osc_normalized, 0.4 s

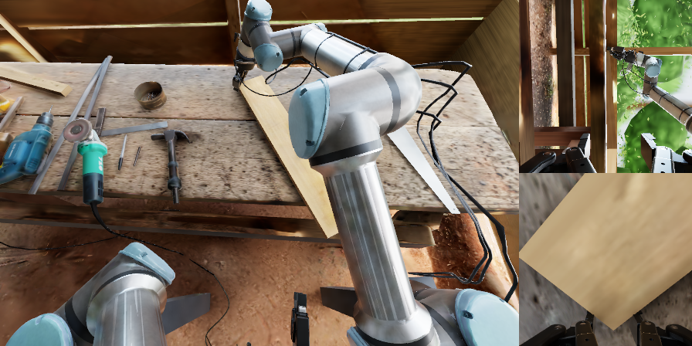R 824 62 18, 12 30 -95, -92 40 1, 40. L 50 -92 10, 99 -16 0, 0 0 100, 58. Camera 90 -5 652, 45 0 -89, -5 -100 -3

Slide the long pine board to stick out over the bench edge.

[0.001, -0.377, 0.001, -0.026, 0.013, -0.211, 0.08, 0.000, 0.000, 0.000, 0.000, 0.000, 0.000, -0.30]
